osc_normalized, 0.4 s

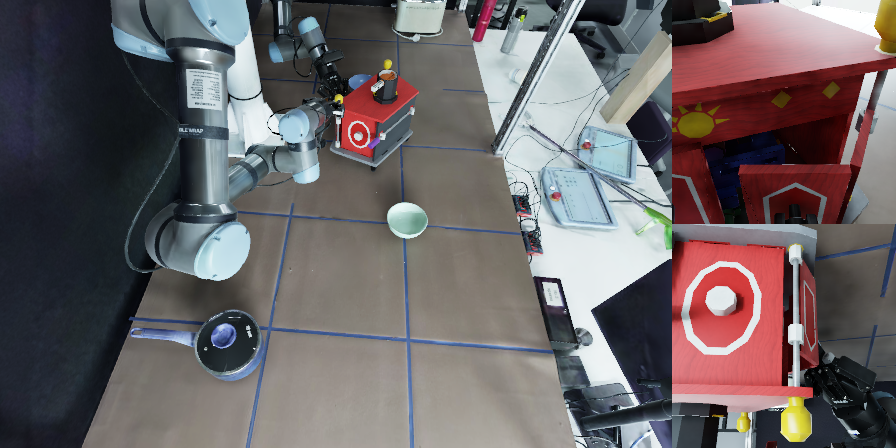R 328 -146 294, 26 88 -39, -96 28 0, 39. L 349 23 160, 45 -65 -61, -82 -57 0, 16. Camera 404 -1125 1024, -3 57 -82, 100 7 1

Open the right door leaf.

[0.000, 0.000, 0.000, 0.000, 0.000, 0.000, 0.11, -0.044, -0.023, -0.001, -0.009, -0.011, -0.091, 1.00]
